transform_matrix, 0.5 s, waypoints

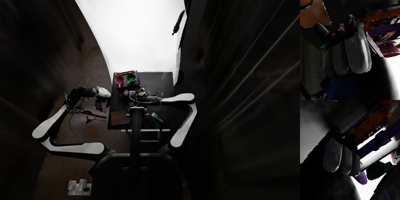R 469 66 79, 64 76 -14, -47 53 70, 86, tips 32 127 72, 34 14 80, 23 74 6, 39 72 -7, 54 70 -19. L 343 239 116, -68 -33 -66, 68 -62 -39, 34, tips 34 -104 76, 36 -44 77, 19 -74 13, 34 -73 -1, 48 -73 -14. Camera -162 -47 1163, 46 -2 -89, -7 -100 -1
right matrix: -0.605 -0.474 0.639 0.469 0.386 0.528 0.757 0.066 -0.696 0.705 -0.136 0.079; gripper: 0.086; thumb: 0.032 0.127 0.072; index: 0.034 0.014 0.080; middle: 0.023 0.074 0.006; ring: 0.039 0.072 -0.007; little: 0.054 0.070 -0.019
left matrix: 0.284 0.680 -0.676 0.343 0.710 -0.623 -0.329 0.239 -0.645 -0.386 -0.660 0.116; gripper: 0.034; thumb: 0.034 -0.104 0.076; index: 0.036 -0.044 0.077; middle: 0.019 -0.074 0.013; ring: 0.034 -0.073 -0.001; little: 0.048 -0.073 -0.014

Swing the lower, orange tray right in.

right matrix: -0.594 -0.471 0.652 0.477 0.402 0.529 0.748 0.079 -0.697 0.706 -0.125 0.082; gripper: 0.092; thumb: 0.032 0.126 0.072; index: 0.034 0.015 0.080
left matrix: 0.284 0.680 -0.676 0.343 0.710 -0.623 -0.328 0.239 -0.644 -0.387 -0.660 0.116; gripper: 0.040
